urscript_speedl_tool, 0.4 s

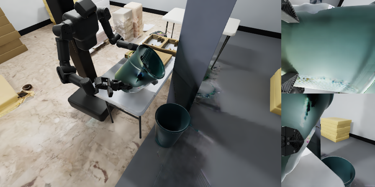R -89 826 797, 89 40 21, -37 91 -16, 0. L -54 812 1033, -4 -4 -100, -71 -70 6, 108. Camera 1010, -1 75 66, 100 1 0

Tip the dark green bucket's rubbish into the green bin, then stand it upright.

speedl(in_tool([0.025, 0.011, -0.017, -0.03, 0.07, 0.04]), a=5) # right
rq_move(255) # right
speedl(in_tool([0.017, -0.018, 0.034, 0.03, 0.16, -0.68]), a=5) # left
rq_move(0) # left
